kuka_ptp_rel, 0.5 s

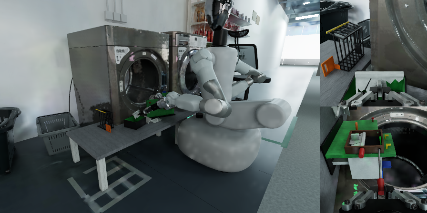R joints -110 38 13 123 -66 -3 32, 299 -103 402, 81 59 0, 1 -1 100, 14. L joints 102 -69 -40 -128 -37 22 -35, 377 417 334, 78 39 -49, 44 -90 0, 8. Camera -569 1156 758, 67 -68 -29, -71 -70 1

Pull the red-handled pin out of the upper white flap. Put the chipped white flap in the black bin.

R: GRIP(0.0)
L: PTP_REL {A1 -3.00, A2 1.58, A3 1.25, A4 1.27, A5 -2.77, A6 1.44, A7 -4.75}
L: GRIP(2.9)
